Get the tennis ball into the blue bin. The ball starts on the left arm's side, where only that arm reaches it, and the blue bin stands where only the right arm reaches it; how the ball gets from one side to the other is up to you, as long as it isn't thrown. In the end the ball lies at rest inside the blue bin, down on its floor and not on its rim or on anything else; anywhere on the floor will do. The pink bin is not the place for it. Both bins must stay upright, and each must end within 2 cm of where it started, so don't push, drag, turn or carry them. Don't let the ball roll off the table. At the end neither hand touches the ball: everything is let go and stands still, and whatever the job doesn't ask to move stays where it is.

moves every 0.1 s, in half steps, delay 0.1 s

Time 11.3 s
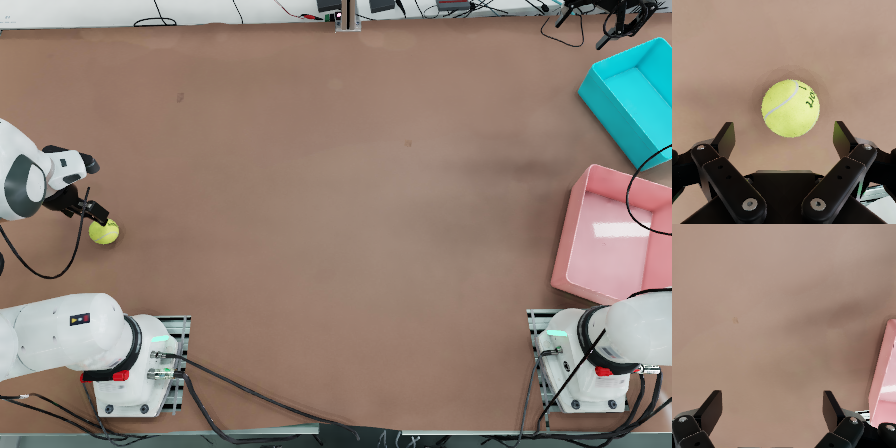C571 R614662392468593481589522460088e639592287 L344737331496599489596501472088e374587259

hold
L502496499
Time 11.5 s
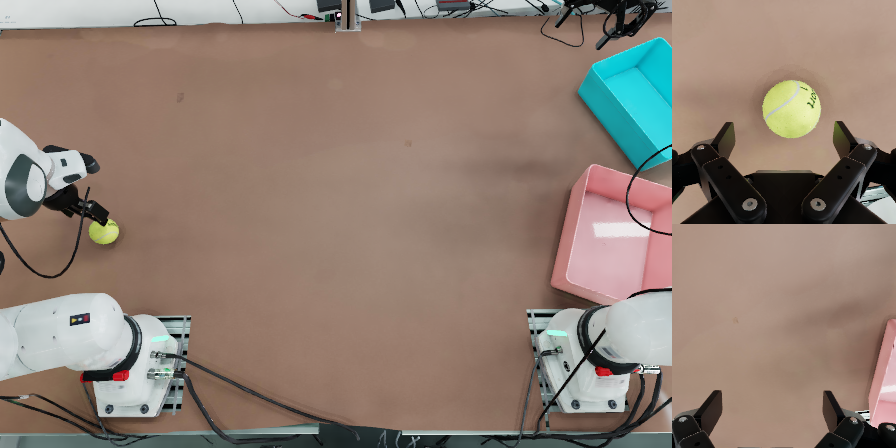C571 R614662392468593481589522460088e639592287 L344737331496599489596501472088e374587259

L502496499
L502496499
L502496499
L502496499
L502496499
L502496499
L505506495
L510516493
L513542485
L517570478
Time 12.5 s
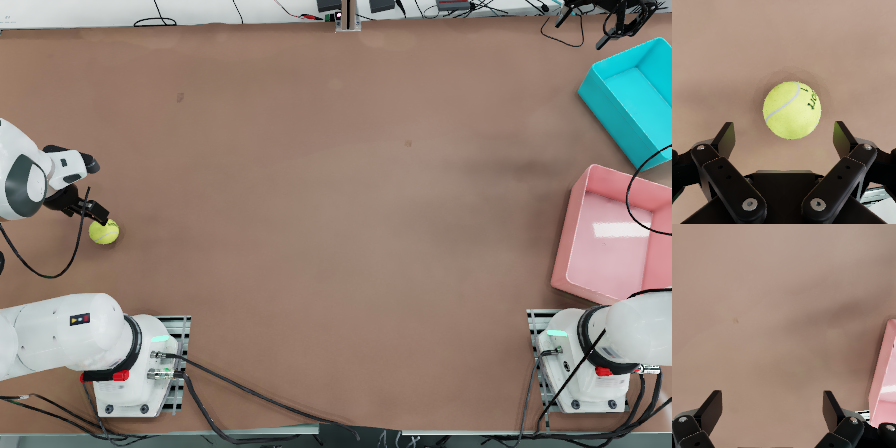C571 R614662392468593481589522460088e639592287 L344737331496599490596501472088e374587260

L513584477
L507592477
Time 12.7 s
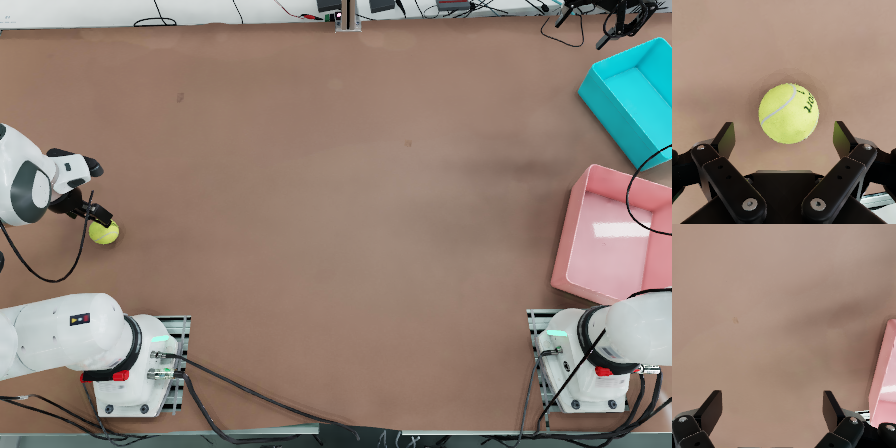C571 R614662392468593481589522460088e639592287 L346741330496600492596501471088e373588262

L501580482494496500500
L497570487494494500500
